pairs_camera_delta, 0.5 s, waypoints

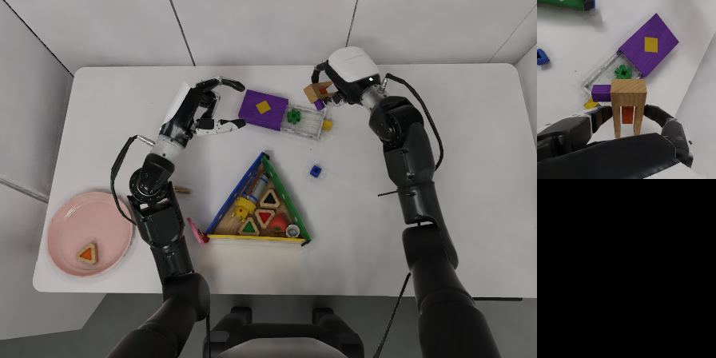R 120 -197 841, -34 23 91, -47 -88 4, 36, tips -12 124 171, -10 183 169, -14 119 104, -35 126 109, -55 129 107. L -57 -142 718, 97 -2 24, -2 -100 2, 53, tips 3 113 176, 2 188 172, 10 120 106, 31 124 110, 49 127 105. Camera 849, -3 -32 -95

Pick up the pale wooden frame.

R: position x=-26 y=+22 z=-52 rotation rx=-6.8 ry=-29.3 rz=+10.4 grip=-36 thumb thumb_x=+0 thumb_y=+0 thumb_z=+0 index index_x=+0 index_y=+0 index_z=+0 | L: position x=+1 y=+1 z=+1 rotation rx=-0.1 ry=-0.1 rz=+0.2 grip=+7 thumb thumb_x=+0 thumb_y=+1 thumb_z=+0 index index_x=+0 index_y=-1 index_z=+0
